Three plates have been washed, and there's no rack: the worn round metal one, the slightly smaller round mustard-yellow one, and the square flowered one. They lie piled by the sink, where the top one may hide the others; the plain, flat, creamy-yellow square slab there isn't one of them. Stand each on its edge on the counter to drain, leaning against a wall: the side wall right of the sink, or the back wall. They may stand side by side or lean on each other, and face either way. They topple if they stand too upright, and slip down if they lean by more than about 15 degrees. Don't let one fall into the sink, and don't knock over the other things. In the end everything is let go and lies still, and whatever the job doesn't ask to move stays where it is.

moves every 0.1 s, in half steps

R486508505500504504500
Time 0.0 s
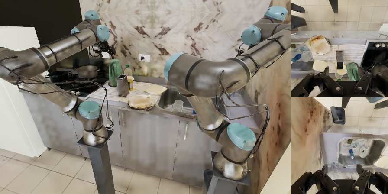C529 R646575470514588545404501527088 L432579534511589543404498528087

R473514510503506508500
R436536526506516520500
R401554539511524531500
R364574554514532543492
R339590564516538551493
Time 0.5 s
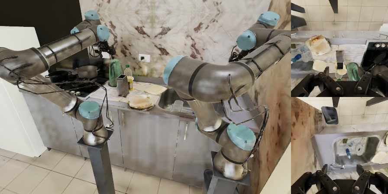C529 R635581474508588547407489535088 L432579534511589543404498528087

R323598570517542557489
R314604572517544559489
R308606573517546561488
R306606573517546561493
R304606573519546561490
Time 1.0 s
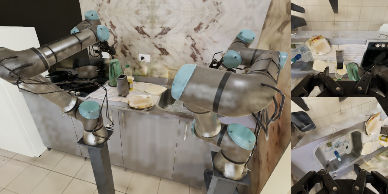C529 R608597486494583555425459553076 L432579534511589543404498528087

R304608573519546561493
R303608569519544559490
R305608565519542559493
R306610557521538554490
R306610551523536552493
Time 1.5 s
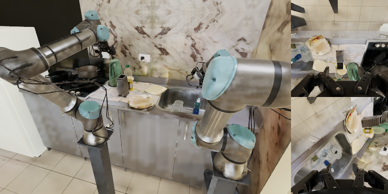C529 R579613497484573566454435561067 L432579534511589543404498528087

R307612543524532546491
R306614537526528542494
R308616527527524538491
R309618521529522534495
R310620511529518528492
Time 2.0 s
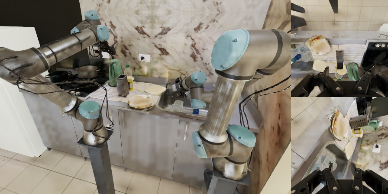C529 R551630504481560578478420556058 L432579534511589543404498528087

R312622504530516523494
R313622498532514519492
R315624494533512515495
R316626490533510513492
R316628488535510511495
